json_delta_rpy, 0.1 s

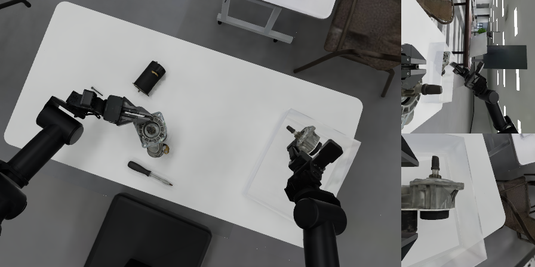R 593 -399 111, 54 -15 -83, -31 -95 -3, 88. L 508 112 190, 15 -99 0, -99 -15 0, 8. Camera 430 -98 1156, 9 4 -99, 36 -93 0

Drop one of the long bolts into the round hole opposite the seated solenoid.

{"right": {"grip": 0.83}, "left": {"grip": 0.00}}
